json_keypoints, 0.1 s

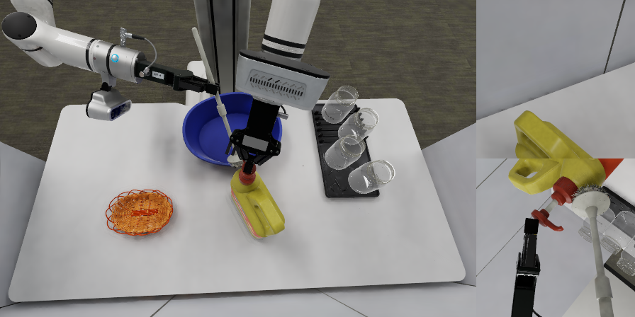R 364 -19 300, 22 96 -16, -75 6 -66, 16. L 514 46 257, 54 -20 -82, -34 -94 0, 0. Camera 648 13 650, -36 3 -93, 4 100 2
{"right": {"points": [337.2, -134.7, 318.6, 377.2, -20.4, 311.7, 350.0, -18.1, 287.6]}, "left": {"points": [448.9, 70.3, 354.5, 510.6, 36.9, 256.6, 517.5, 55.7, 256.5]}}

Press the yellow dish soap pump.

{"right": {"points": [337.2, -134.6, 318.7, 371.1, -19.7, 306.3, 356.2, -18.5, 293.0]}, "left": {"points": [446.7, 72.6, 347.2, 507.7, 39.7, 248.6, 514.5, 58.5, 248.6]}}
